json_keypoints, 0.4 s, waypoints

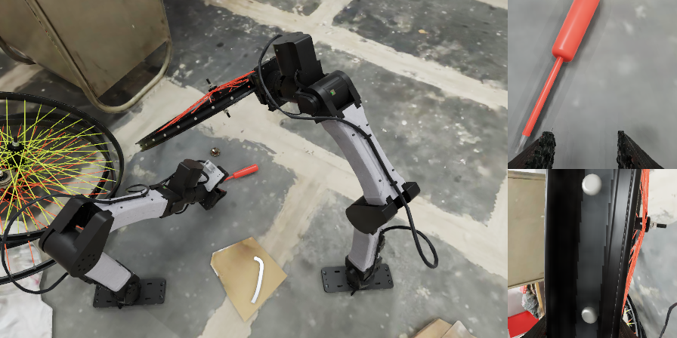R 389 -58 423, 70 50 -52, -42 -30 -86, 26. L 293 66 48, 41 -54 -73, -77 -63 4, 42. Camera -158 -33 959, 50 -2 -87, -6 -100 -2
{"right": {"points": [305.2, -117.6, 485.3, 398.2, -50.8, 442.8, 379.1, -64.6, 403.7]}, "left": {"points": [244.2, 130.9, 136.1, 269.3, 46.4, 49.0, 317.0, 85.3, 46.8]}}

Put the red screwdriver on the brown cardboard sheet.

{"right": {"points": [311.6, -112.3, 486.8, 404.6, -45.6, 445.3, 388.2, -57.5, 409.7]}, "left": {"points": [290.1, 112.9, 145.6, 309.5, 17.2, 69.3, 363.2, 48.5, 69.0]}}
